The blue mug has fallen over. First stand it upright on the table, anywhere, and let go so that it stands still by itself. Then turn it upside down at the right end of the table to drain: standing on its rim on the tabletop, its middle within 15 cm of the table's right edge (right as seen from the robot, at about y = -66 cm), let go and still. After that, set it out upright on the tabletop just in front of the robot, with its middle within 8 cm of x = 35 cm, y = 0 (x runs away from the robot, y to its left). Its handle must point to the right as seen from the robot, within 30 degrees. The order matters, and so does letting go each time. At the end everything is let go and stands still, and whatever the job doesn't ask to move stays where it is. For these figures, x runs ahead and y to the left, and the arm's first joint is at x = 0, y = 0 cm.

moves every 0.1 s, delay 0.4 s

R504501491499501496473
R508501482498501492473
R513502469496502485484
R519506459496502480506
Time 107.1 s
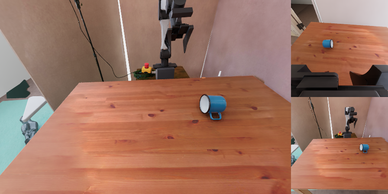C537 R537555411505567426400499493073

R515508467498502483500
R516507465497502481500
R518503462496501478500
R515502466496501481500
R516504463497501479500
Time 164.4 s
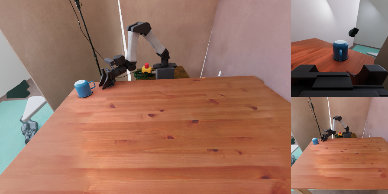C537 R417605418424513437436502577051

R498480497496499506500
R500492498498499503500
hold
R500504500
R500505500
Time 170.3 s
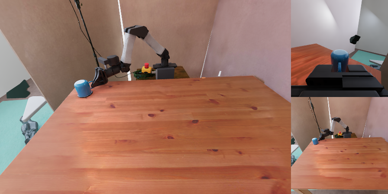C537 R407598411426505432432502574007

R538453466498489480493
R530458476497492484493
R532462479498493483493
R535463479498493482493
R532462481497493485493
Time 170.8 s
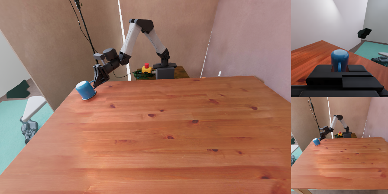C537 R420591398438526426428518567007

R536457480496493485493
R540456480497493484493
R535457484497494486493
R539458484497494485493
R543458485498494484493
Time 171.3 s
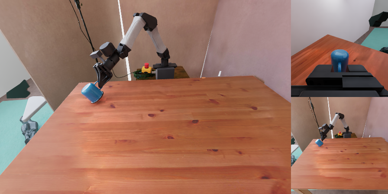C537 R430590393450541424429531564007

R537459488497495486493
R542458488498495485493
R545459490498496483493
R540459491498496485493
R543459493498496484493
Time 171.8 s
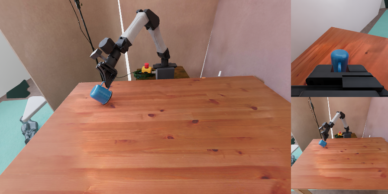C537 R445587387465556424435543562007

R546460494499497483493
R541460495499497485493
R544460496500497485493
R548461498500497483493
R542464499500498485493
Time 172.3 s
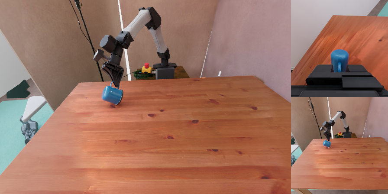C537 R460585384481567428443552564007

R545466501501499484493
R548465502502499483493
R542465502501499485493
R545465503502499484493
R547467505503500483493
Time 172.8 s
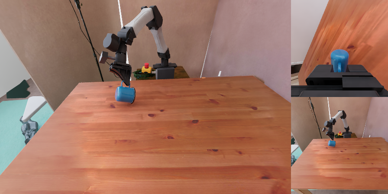C537 R474584384495575434452556567007

R541469505502500484493
R545470507504501483493
R547470509505501482493
R540470508504501485493
R544470509505501484493
